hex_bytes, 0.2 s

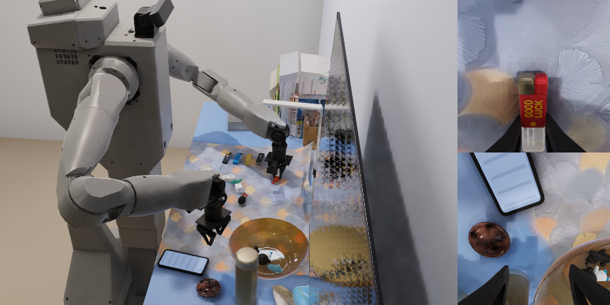R -47 1166 1219, 1 100 0, 59 0 81, 55. L 204 1288 1711, 0 100 0, -94 1 34, 20. Camera 1304, 0 56 83, 100 0 0

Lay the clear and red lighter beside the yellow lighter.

8008008008008008006138228187107F8804802FFF
